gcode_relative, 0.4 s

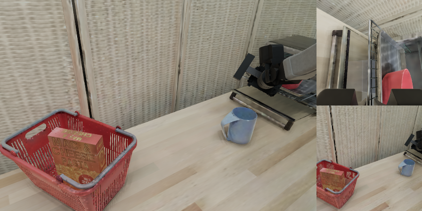R 409 -309 115, 54 -68 -50, -1 -59 80, 11. Camera 4 465 497, 72 -47 -51, -55 -84 1

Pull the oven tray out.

G91 G1 X2.5 Y1.4 Z0.0 A0.0 B0.0 C0.3 S7.4
